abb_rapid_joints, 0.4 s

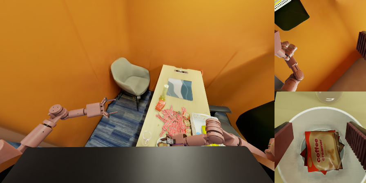R joints -100 64 61 -133 35 75 -21, 205 -170 103, 10 49 -87, 98 -22 -1, 60. L joints -80 -85 94 -106 -101 58 -59, 408 141 284, 22 -98 0, 80 18 57, 81. Torso joints 188. Base. Camera 60 0 795, 69 0 -73, -1 -100 0
T_ROB_R: MoveAbsJ [-99.6,63.9,61.5,-133.3,35.4,75.1,-21.0], vmax, fine, tool0;
T_ROB_R: g_MoveTo 60.2;
T_ROB_L: MoveAbsJ [-80.5,-85.2,93.6,-105.6,-101.1,58.2,-58.7], vmax, fine, tool0;
T_ROB_L: g_MoveTo 81.1;
Set_torso [188.0];
Set_base [0.0,0.0,0.0];

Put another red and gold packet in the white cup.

T_ROB_R: MoveAbsJ [-93.4,60.4,67.9,-139.9,44.8,86.5,-14.7], vmax, fine, tool0;
T_ROB_R: g_MoveTo 60.5;
T_ROB_L: g_MoveTo 81.4;
